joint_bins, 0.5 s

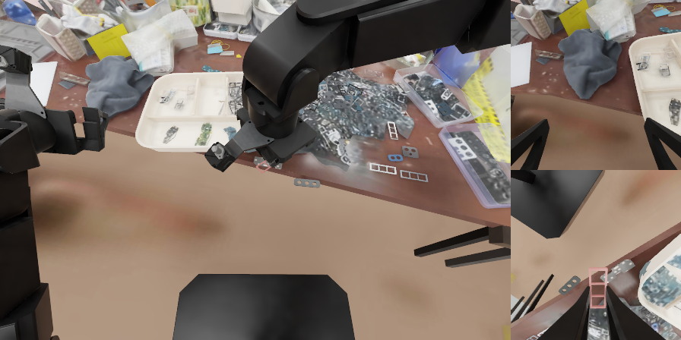R joints -92 15 107 -104 -76 36 71, 429 0 81, 0 -1 -100, 79 62 -1, 15. L joints 0 -25 16 126 21 -3 -73, 499 349 109, 83 10 -55, 1 -99 -16, 99. Torso joints 120. Base. Camera 219 26 408, 50 0 -87, 0 -100 0

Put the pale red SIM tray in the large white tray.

122 106 131 174 112 121 124 31 128 128 128 128 128 128 128 252 128 128 128 128
